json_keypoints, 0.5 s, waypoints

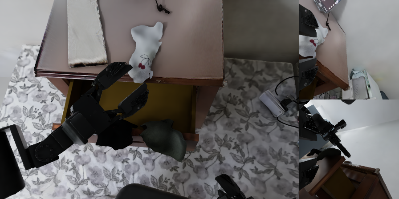R 167 -138 343, 52 65 55, 77 -7 -64, 35. L 396 70 534, 73 -66 -19, -66 -61 -43, 43. Camera 149 -6 1051, 35 8 -93, 2 -100 -7
{"right": {"points": [104.3, -216.5, 277.1, 145.6, -136.5, 361.1, 187.9, -140.3, 325.9]}, "left": {"points": [309.2, 149.5, 556.0, 375.7, 51.1, 520.2, 417.3, 89.3, 547.1]}}

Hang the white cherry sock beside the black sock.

{"right": {"points": [104.3, -216.5, 277.4, 145.6, -136.4, 361.3, 188.1, -140.3, 325.8]}, "left": {"points": [321.1, 117.8, 579.9, 406.5, 38.5, 537.7, 436.5, 92.2, 542.6]}}
